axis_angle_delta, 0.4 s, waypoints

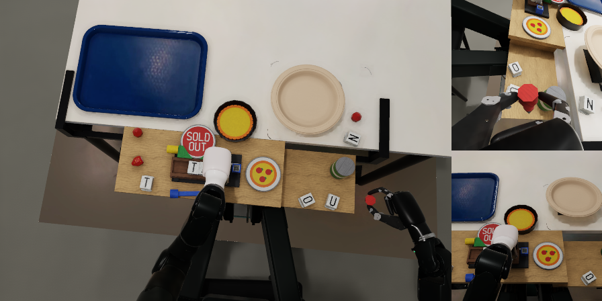R 371 -328 119, 18 71 -68, 96 2 27, 26, tips 0 102 182, 1 142 180, -8 100 123, -30 101 120, -51 110 120. L 434 75 43, 4 -25 -97, 100 0 4, 13, tips 12 111 183, 11 142 183, 14 106 127, 37 110 123, 59 116 121. Camera 226 54 1233, 22 2 -98, 9 -100 0

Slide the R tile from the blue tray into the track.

right position: 0.0 0.0 0.0; rotation: 0.40 0.85 0.34 0.1; gripper: 0.9; thumb: 0.0 0.0 0.0; index: 0.0 0.0 0.0; ring: 0.0 0.0 0.0
left position: -0.3 0.4 -0.9; rotation: -0.17 0.97 -0.18 0.4; gripper: 1.4
